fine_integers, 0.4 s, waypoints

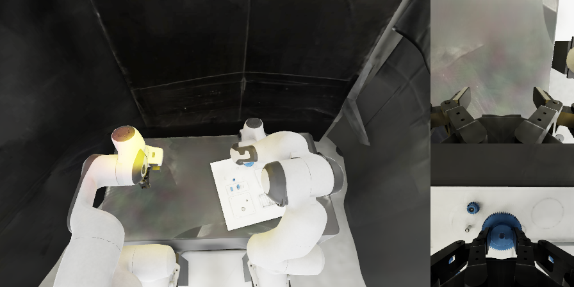R 502 -218 78, -2 -3 -100, 20 -98 2, 31. L 331 248 311, 1 2 -100, -100 3 -1, 85. Camera -85 -27 1222, 52 -1 -85, -5 -100 -2
50190,-21807,7760,30997,3131,-353,3108,33061,24786,31133,-21770,22362,92,8492

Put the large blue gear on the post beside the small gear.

48537,-17198,7558,31291,2843,-67,1,33063,24783,31136,-21770,22361,91,8490
